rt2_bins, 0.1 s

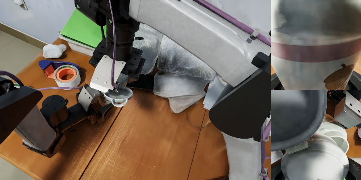R 337 -41 194, 5 4 -100, 49 87 6, 72. L 362 -6 35, 47 -87 -13, -88 -48 1, 75. Camera 55 3 564, 51 -19 -84, -20 -97 10

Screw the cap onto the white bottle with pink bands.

0 128 128 128 128 128 128 167 127 127 127 128 128 126 159
